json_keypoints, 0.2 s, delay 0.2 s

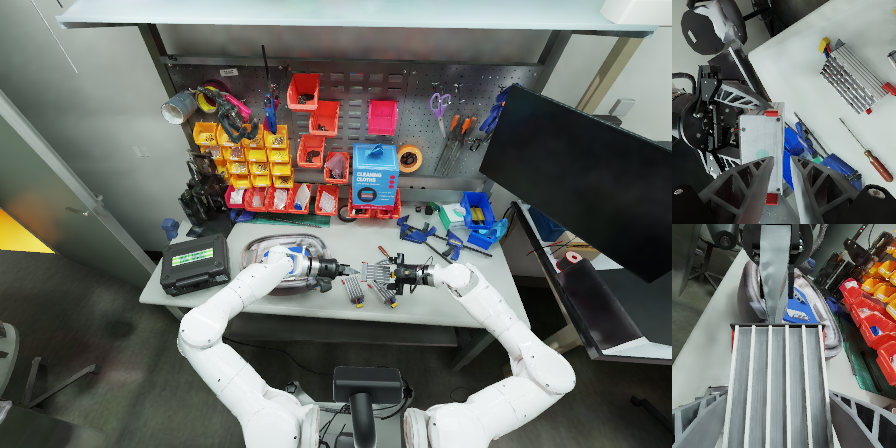R 495 -75 181, 28 86 -43, 87 -5 48, 57. L 493 3 195, 15 -91 -38, 46 40 -79, 11. Camera -93 56 1112, 66 3 -75, 3 -100 0
{"right": {"points": [461.2, -177.7, 232.2, 461.7, -72.9, 162.2, 529.0, -76.6, 199.5]}, "left": {"points": [474.3, 112.9, 240.0, 499.9, 9.4, 182.6, 485.6, -3.1, 207.3]}}

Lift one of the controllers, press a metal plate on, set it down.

{"right": {"points": [460.8, -216.9, 212.5, 496.9, -125.0, 142.0, 528.7, -135.9, 152.8]}, "left": {"points": [476.0, 153.5, 273.4, 514.6, 67.4, 197.5, 503.5, 48.1, 220.5]}}
